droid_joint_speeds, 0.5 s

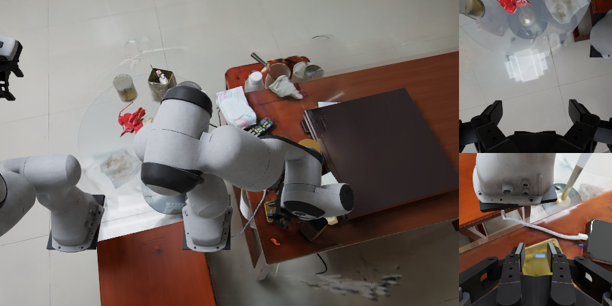R joints -68 -19 -37 -161 -7 115 140, -38 -466 136, 17 48 -86, 98 -20 8, 30. L joints 8 -46 10 -147 9 102 59, 292 359 370, 0 2 -100, -100 1 0, 85. Camera -391 -327 1260, 45 1 -89, 0 -100 0

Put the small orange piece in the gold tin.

[-0.27, 0.00, -0.17, 0.12, -0.05, 0.01, 0.16, 0.65, 0.00, 0.00, 0.00, 0.00, 0.00, 0.00, 0.00, 0.00]
